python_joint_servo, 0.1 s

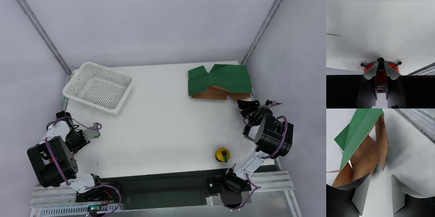R joints -32 108 33 59 -23 45, 410 -463 57, 95 -15 -26, -30 -60 -74, 45. L joints 24 93 52 -51 -1 83, 207 443 21, -6 0 -100, -86 -51 5, 13. Camera -85 13 959, 48 -3 -88, -6 -100 0
right.servo_j([-0.563, 1.879, 0.574, 1.035, -0.393, 0.778])
right.gripper.move(0.045)
left.servo_j([0.416, 1.619, 0.909, -0.897, -0.018, 1.457])
left.gripper.move(0.013)

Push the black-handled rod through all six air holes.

left.servo_j([0.422, 1.670, 0.977, -0.894, -0.002, 1.344])
left.gripper.move(0.000)
